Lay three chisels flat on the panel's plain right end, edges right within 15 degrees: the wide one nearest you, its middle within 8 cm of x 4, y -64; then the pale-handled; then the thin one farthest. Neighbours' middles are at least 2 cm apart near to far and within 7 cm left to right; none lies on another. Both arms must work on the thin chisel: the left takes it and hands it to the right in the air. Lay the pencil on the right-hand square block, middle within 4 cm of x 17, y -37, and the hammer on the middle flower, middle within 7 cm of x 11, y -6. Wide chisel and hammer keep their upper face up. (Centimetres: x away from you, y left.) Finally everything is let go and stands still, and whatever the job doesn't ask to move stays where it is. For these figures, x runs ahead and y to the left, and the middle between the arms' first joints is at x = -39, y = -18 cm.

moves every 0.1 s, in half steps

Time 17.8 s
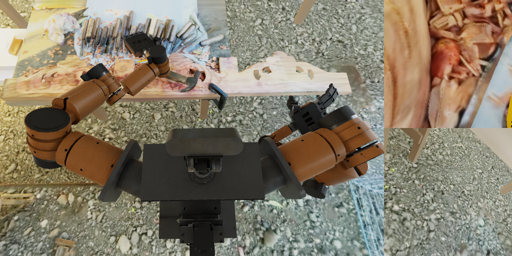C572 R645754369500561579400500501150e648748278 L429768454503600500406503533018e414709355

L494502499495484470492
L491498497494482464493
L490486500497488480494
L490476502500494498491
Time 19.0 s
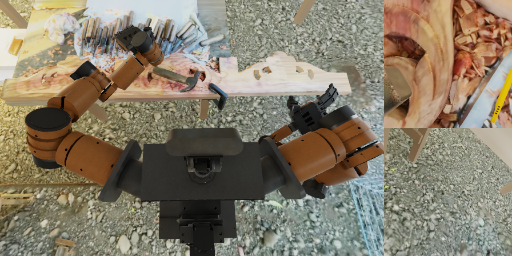C572 R645754369500561579400500501150e648748278 L427754451521598499405520522000e404709359

hold
hold
hold
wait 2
L498492500500500498500
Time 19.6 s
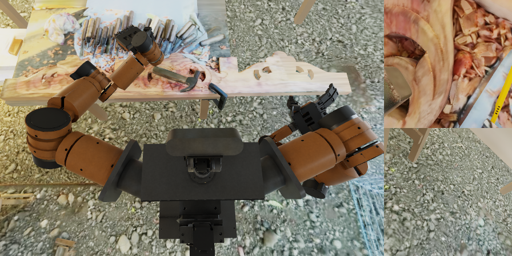C572 R645754369500561579400500501150e648748278 L427754451521598499405520522000e404709359

L498486498499500496500
L497474496499500492500
L497464496498500488500
L498470498498500490500
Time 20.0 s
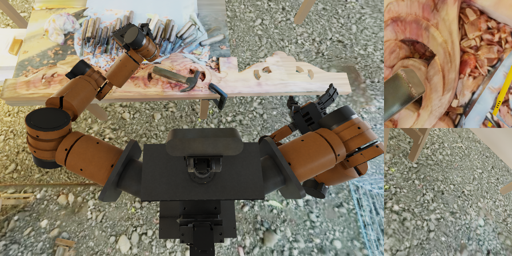C572 R645754369500561579400500501150e648748278 L427749450526596497406526522000e400708361

L498480500
L498490500
hold
hold
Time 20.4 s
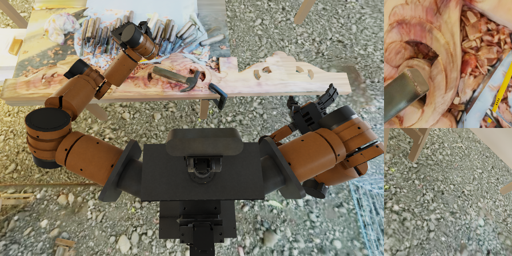C572 R645754369500561579400500501150e648748278 L426746450528596497407528522000e398707361

hold
R501496504499494496460 L514496500501504496500
R501492508499486494460 L528490498503508493500
R504484514498472488500 L560478493506514489500
